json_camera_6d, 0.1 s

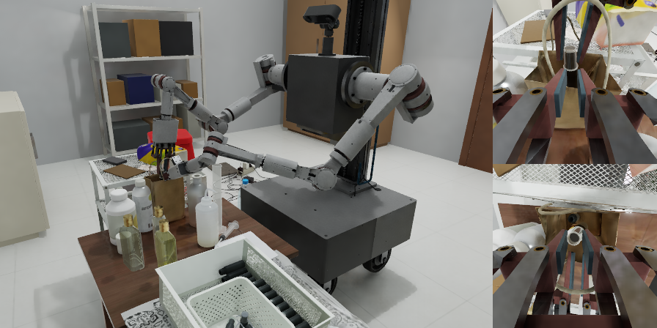R -313 21 1315, -14 95 27, 78 -6 62, 19. L -287 47 1293, -56 20 81, 78 -22 59, 13. Camera 672, 0 -94 -34
{"right": {"position": [-0.313, 0.021, 1.315], "rotation": [-0.609, -0.292, 0.737, 0.781, -0.062, 0.621], "gripper": 0.019}, "left": {"position": [-0.287, 0.047, 1.293], "rotation": [-0.290, -0.956, 0.033, 0.778, -0.216, 0.590], "gripper": 0.013}}

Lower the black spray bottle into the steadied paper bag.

{"right": {"position": [-0.315, 0.057, 1.327], "rotation": [-0.610, -0.289, 0.738, 0.785, -0.093, 0.613], "gripper": 0.013}, "left": {"position": [-0.286, 0.048, 1.295], "rotation": [-0.298, -0.954, 0.036, 0.778, -0.221, 0.588], "gripper": 0.012}}
